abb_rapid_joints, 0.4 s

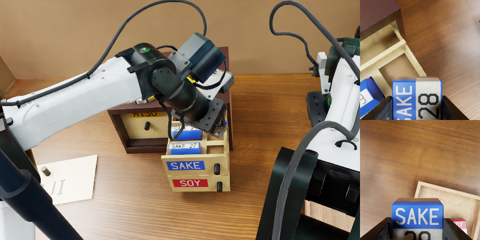R joints -20 85 80 -59 -13 -27, 346 -331 215, 46 7 -89, 16 -99 0, 37. L joints -48 116 113 -60 -6 -18, 345 -107 200, 37 -27 -89, -46 -88 8, 37. Camera -116 -201 700, 66 24 -71, 18 -97 -16
T_ROB_R: MoveAbsJ [-19.8,85.3,79.7,-59.3,-13.1,-26.8], vmax, fine, tool0;
T_ROB_R: g_MoveTo 37.5;
T_ROB_L: MoveAbsJ [-48.0,116.1,112.8,-60.4,-5.9,-18.4], vmax, fine, tool0;
T_ROB_L: g_MoveTo 37.0;

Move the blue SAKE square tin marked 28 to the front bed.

T_ROB_R: g_MoveTo 0.0;
T_ROB_L: MoveAbsJ [-43.2,111.4,108.4,-58.4,9.4,4.9], vmax, fine, tool0;
T_ROB_L: g_MoveTo 0.0;
